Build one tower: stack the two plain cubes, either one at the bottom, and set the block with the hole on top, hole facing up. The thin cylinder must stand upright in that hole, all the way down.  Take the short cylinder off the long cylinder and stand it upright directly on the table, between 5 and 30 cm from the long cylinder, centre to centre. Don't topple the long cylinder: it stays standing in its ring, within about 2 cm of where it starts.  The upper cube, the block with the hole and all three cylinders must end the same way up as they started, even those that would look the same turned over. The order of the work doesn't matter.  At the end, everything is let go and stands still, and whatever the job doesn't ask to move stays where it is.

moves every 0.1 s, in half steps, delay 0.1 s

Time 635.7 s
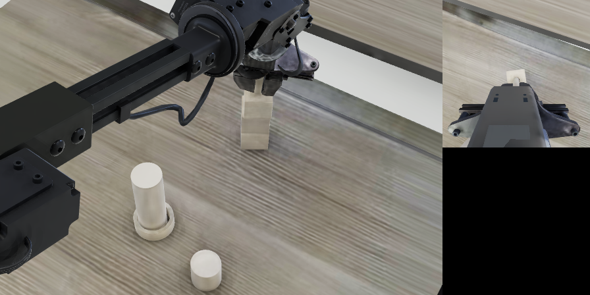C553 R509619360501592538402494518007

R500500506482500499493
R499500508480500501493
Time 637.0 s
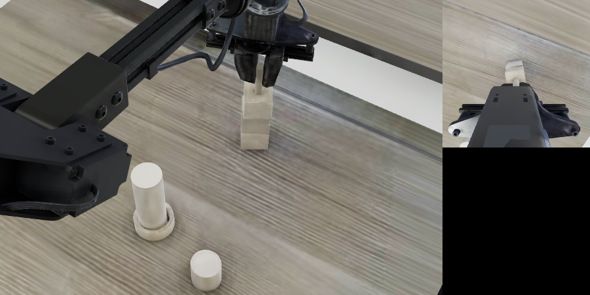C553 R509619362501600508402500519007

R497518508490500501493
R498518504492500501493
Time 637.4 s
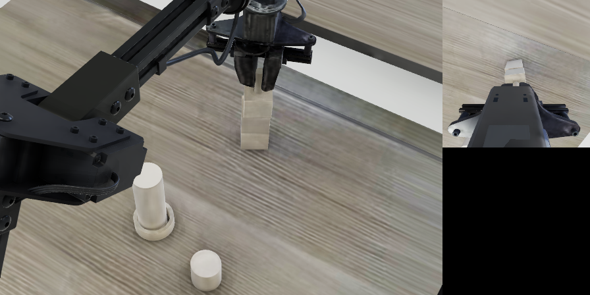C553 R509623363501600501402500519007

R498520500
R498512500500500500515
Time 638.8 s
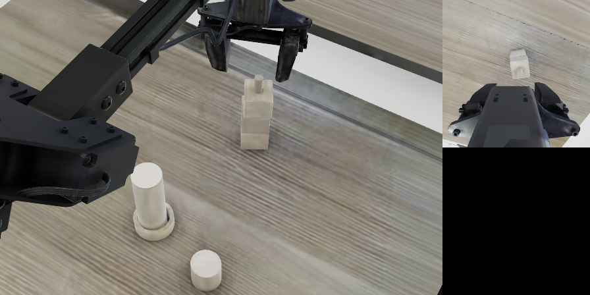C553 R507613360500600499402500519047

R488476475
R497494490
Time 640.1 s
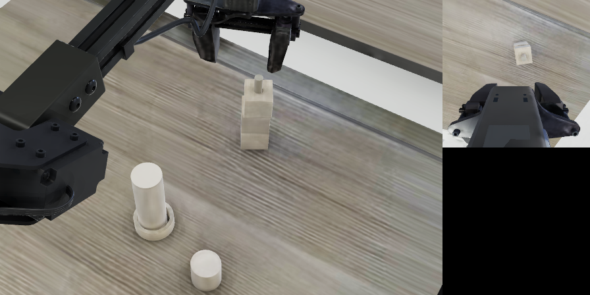C553 R505608357500600500402500519047

hold
hold
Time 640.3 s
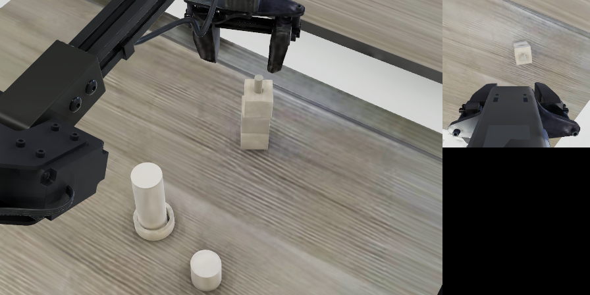C553 R505608357500600500402500519047

hold
hold
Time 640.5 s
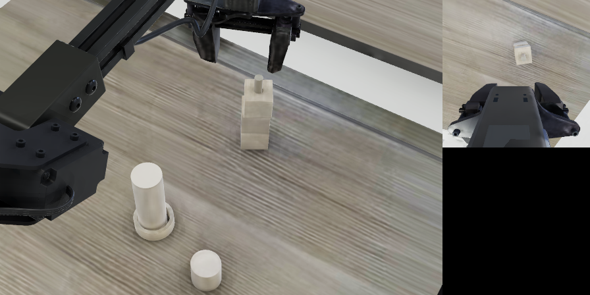C553 R505608357500600500402500519047

hold
hold
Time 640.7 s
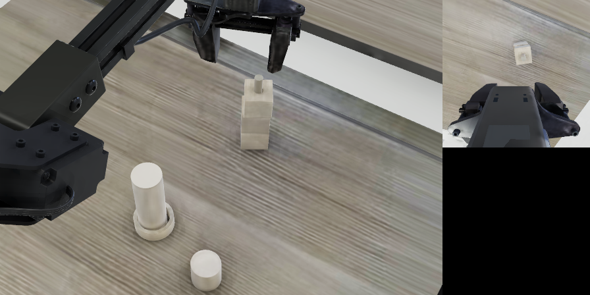C553 R505608357500600500402500519047

hold
hold
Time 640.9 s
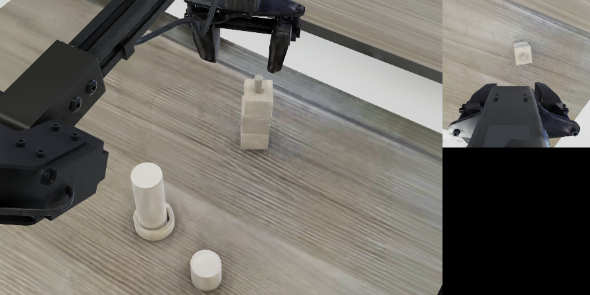C553 R505608357500600500402500519047

done
